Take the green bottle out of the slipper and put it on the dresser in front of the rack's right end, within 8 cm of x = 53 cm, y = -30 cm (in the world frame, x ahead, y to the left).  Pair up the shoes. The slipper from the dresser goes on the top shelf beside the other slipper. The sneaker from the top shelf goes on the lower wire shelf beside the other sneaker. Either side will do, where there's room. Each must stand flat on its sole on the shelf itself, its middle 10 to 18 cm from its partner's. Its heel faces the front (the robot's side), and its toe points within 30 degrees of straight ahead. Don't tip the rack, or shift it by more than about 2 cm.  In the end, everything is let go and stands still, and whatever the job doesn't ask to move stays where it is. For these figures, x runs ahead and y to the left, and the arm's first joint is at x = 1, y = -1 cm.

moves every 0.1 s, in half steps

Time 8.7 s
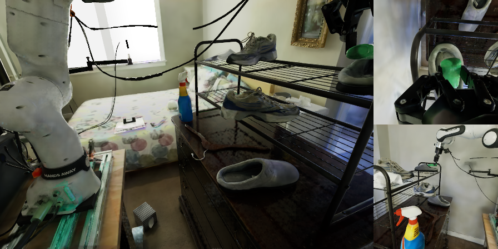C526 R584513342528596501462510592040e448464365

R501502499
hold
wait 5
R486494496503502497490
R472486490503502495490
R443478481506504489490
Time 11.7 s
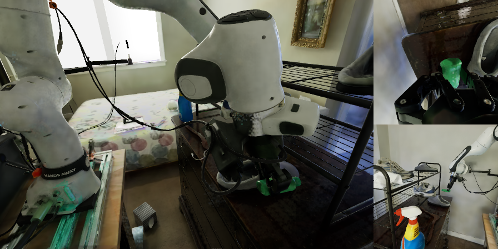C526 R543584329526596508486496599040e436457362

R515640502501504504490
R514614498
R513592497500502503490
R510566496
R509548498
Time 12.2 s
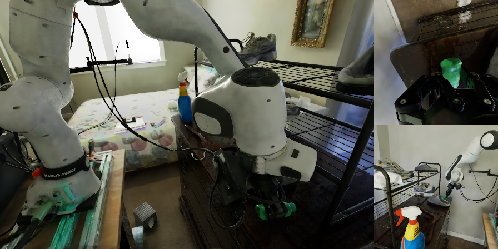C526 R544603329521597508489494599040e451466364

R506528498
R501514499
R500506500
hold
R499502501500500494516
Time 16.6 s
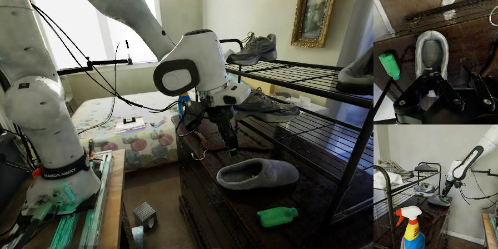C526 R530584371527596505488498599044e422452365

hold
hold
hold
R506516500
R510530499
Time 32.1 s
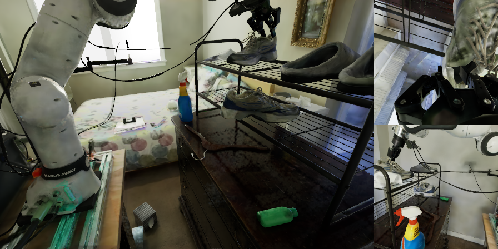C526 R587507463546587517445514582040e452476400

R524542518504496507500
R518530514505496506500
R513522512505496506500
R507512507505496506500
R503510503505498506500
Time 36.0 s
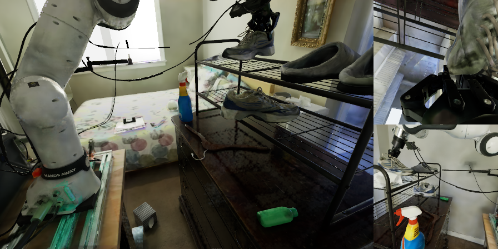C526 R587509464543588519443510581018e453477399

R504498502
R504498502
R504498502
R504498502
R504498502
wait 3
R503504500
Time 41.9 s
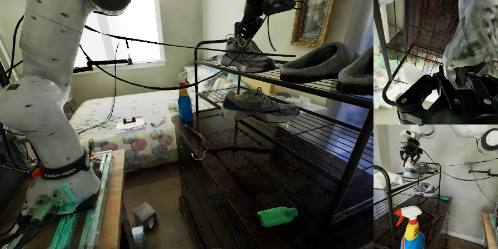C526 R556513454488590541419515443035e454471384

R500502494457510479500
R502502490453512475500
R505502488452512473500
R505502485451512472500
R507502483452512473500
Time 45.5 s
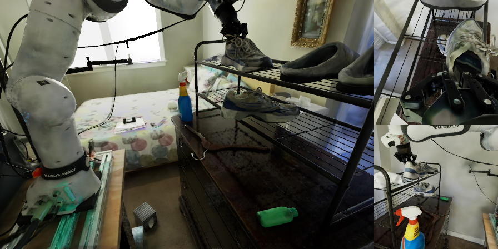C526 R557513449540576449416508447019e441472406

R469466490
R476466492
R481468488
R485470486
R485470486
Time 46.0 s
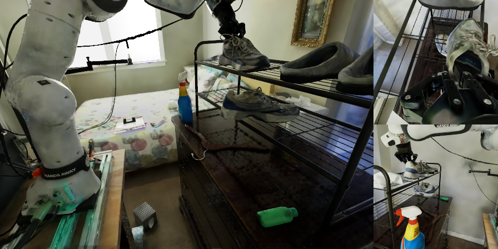C526 R555512449539576448416507447019e440471406

R488470487
R491472490
R493480493
R498490494
hold
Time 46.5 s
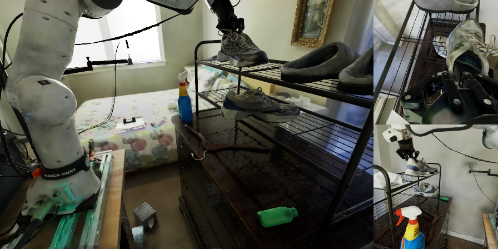C526 R553508448539577449415508448019e438469405

R504504499
R506504500
R505502503
R507500505
R507498505
R507498505
R507500505
R507500505
R505500506
R505500506
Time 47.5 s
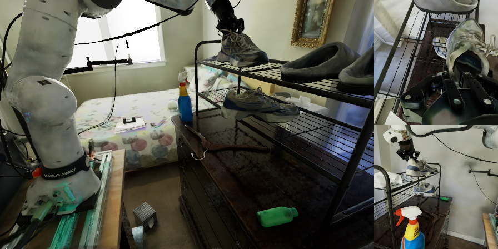C526 R553508447539576448415507447019e438469405

R504500504
R505500503
R504500502
hold
hold
hold
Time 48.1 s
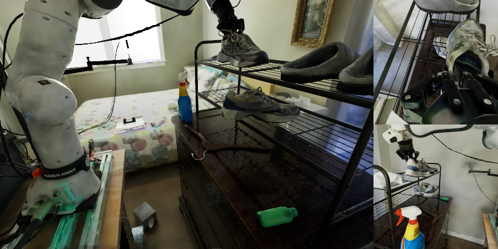C526 R554508448539576448415508447019e438469405

hold
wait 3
R480490496
R461480495499498501490
R422472494496496501490
R383466489494494502490
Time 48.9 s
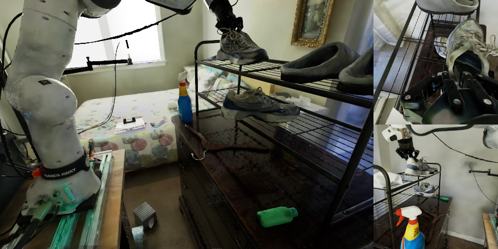C526 R552506449541575448416508446019e436468404

R344480487493492504490
R318496485496492504490
R309522487500486506490
R309544487502482509490
R326568491508470509490
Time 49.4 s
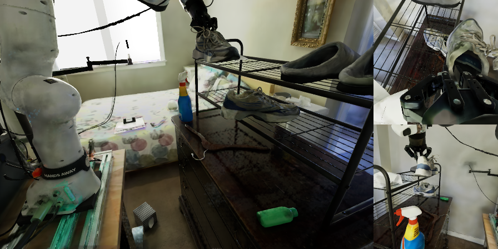C526 R525506453542576450421504439019e423457394

R346588498514460509490
R372602504518450511490
R388610506519444512490
R412608506518438514490
R430604506515436514490
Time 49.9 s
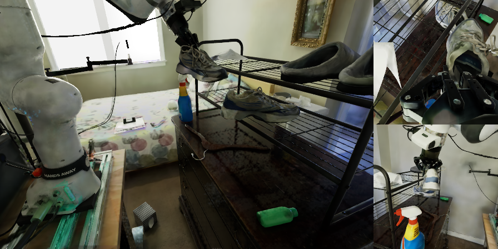C526 R510522460551582472444507417019e413451379

R453600501511434509490
R476600497508434506490
R501602483506434498490
R516606473502434490490
R521596457500438482490
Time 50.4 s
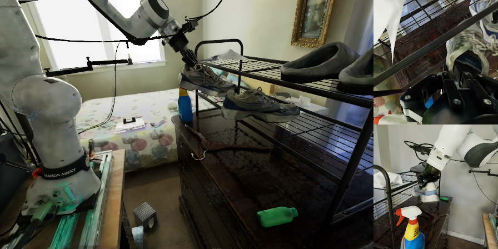C526 R515539462559581497482509402019e411450372

R521586449497442476490
R526566445497446476490
R532550445501450477490
R544538453505458490490
R555534462506462500490
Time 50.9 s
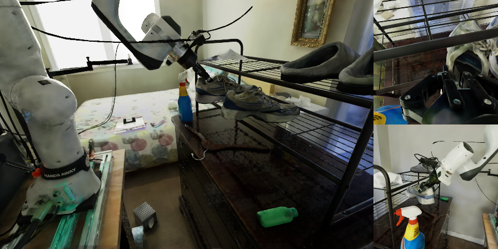C526 R527549452569571515516506401019e415450370

R551532476504470510490
R550530493501472513490
R538528506502478514490
R530526516503482513490
R522522515504486510490
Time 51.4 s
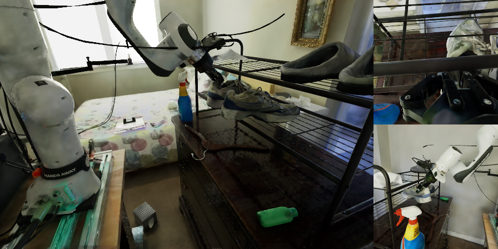C526 R539553448561576523529506405019e421452374

R516520512504490510490
R505512509505492506490
R495506510505496503490
R485504510505498503490
R482502510505500503490
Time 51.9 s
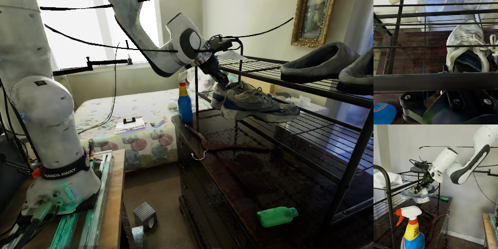C526 R542555448558577525532505406019e424453377

R481500512507500502514
R481500514508500503513
R481500512507500502513
R481506503504502504506
R482508498
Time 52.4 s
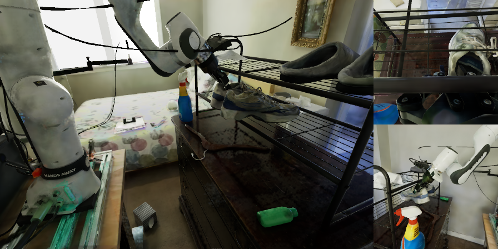C526 R542554450559576527533508406032e424453377

R483510496
R483510496
R485510495
R483510493
R486508494
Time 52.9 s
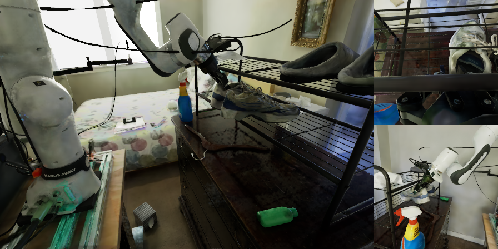C526 R541555450558577527533509406032e424453377

R488504495
R490504495
R492504497
R495504497
R496504498
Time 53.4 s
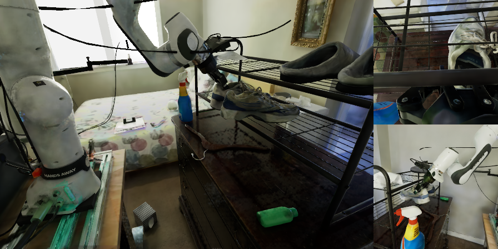C526 R540555450558577527532509406032e423453377

R497504497
R499504499
R500504497
R501504499
hold
R490488495
R481472490
R467448484
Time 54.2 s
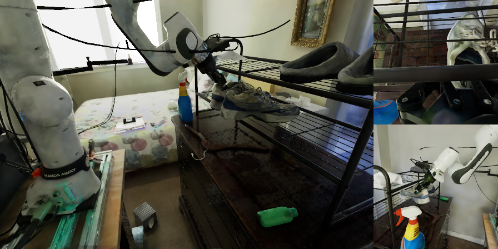C526 R539554449557578526532508406032e421452375

R456422480
R443404475503498497511
R432396472503498497511
R421396468503498497538
R417396467503498497529
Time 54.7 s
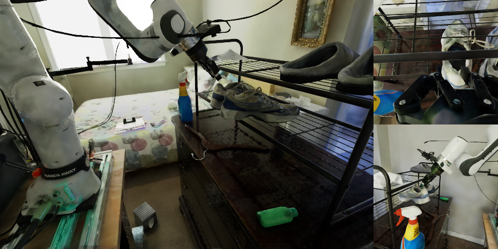C526 R529541444557578525532507405047e409449363

R424410471504498499540
R435424475504498499537
R458448486504498499528
R478466496504498499520
R494480502504498499511
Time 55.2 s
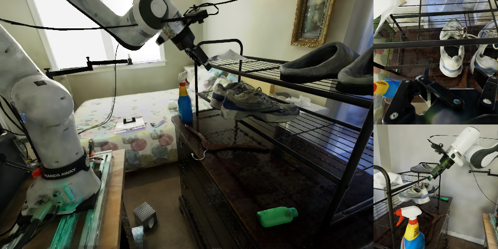C526 R518531439557578526532508406087e398450350

R504484507
R509486510
R509484510
R511484509
R512484508
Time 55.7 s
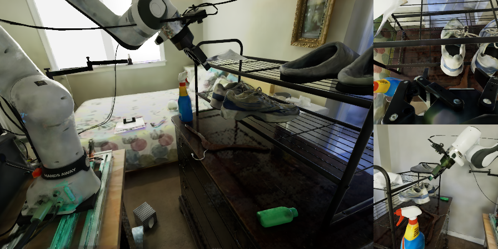C526 R518531440557578527533508406089e397450349

R512486505
R511492503
R507498502
R503502503
R503504503
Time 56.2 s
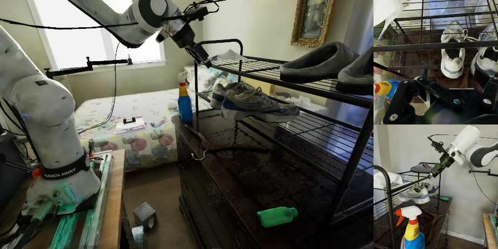C526 R519529440557577527533509406089e398451349

R501504504
R503504503
R503502503
hold
hold
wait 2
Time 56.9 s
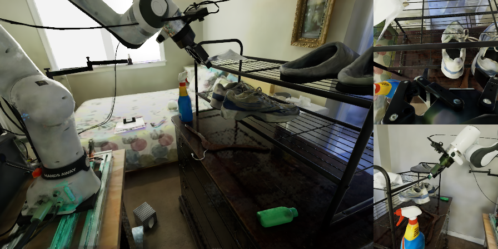C526 R519529441557577527533509406089e398450350

hold
hold
hold
hold
hold
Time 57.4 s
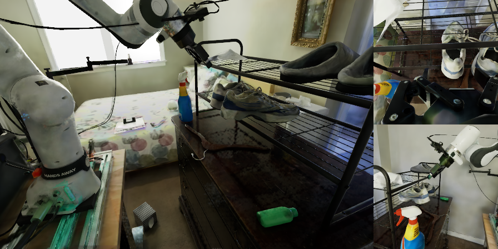C526 R519529441557577527533509406089e398450350

hold
hold
hold
hold
hold
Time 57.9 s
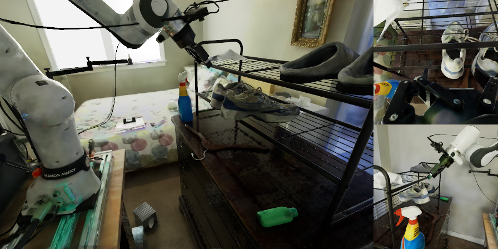C526 R519529441557577527533509406089e398450350

done
